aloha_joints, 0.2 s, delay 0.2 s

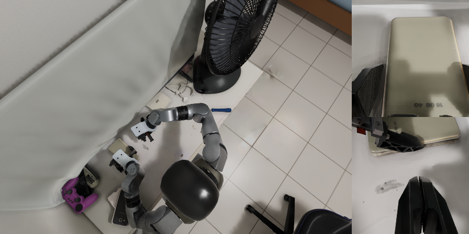R joints -67 -49 49 -3 50 46 37, 307 -3 55, 15 71 -69, 97 -23 -2, 0. L joints -30 35 -20 -25 -82 52 65, 332 105 16, 78 -3 -63, -4 -100 0, 82. Camera 86 -10 884, 18 -21 -96, -76 -65 0
[-0.532, 0.604, -0.358, -0.432, -1.426, 0.902, 1.129, 0.99, -1.172, -0.848, 0.857, -0.053, 0.867, 0.806, 0.645, 0.00]

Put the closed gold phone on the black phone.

[-0.392, 0.621, -0.338, -0.647, -1.515, 0.905, 1.284, 1.00, -1.244, -0.827, 0.931, 0.080, 0.764, 0.659, 0.866, 0.00]
